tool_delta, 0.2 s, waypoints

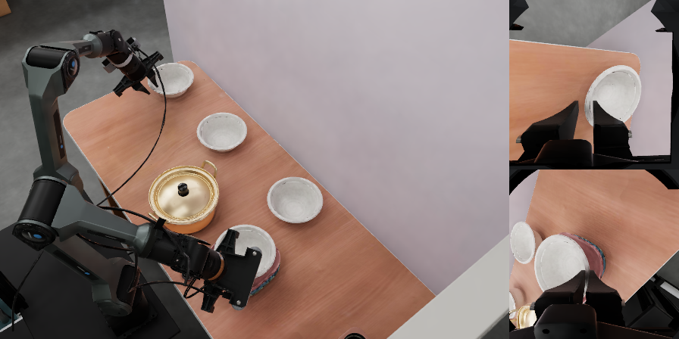R -50 1000 482, 29 91 28, -31 37 -87, 8. L -310 1036 1101, 29 93 24, 74 -37 56, 25. Camera 1086, 0 79 61, 100 0 0

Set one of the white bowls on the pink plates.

R500502503500501501499 L499505505498500500499
